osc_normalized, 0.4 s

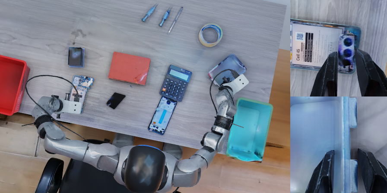R 387 -295 14, 51 -25 -82, -62 -77 -15, 27. L 147 344 39, 2 -35 -94, -100 -7 1, 18. Camera 177 39 1498, 5 1 -100, 20 -98 0

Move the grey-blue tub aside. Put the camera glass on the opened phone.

[0.000, 0.000, 0.000, 0.000, 0.000, 0.000, 0.31, 0.009, -0.002, -0.020, 0.000, 0.000, 0.000, 0.88]
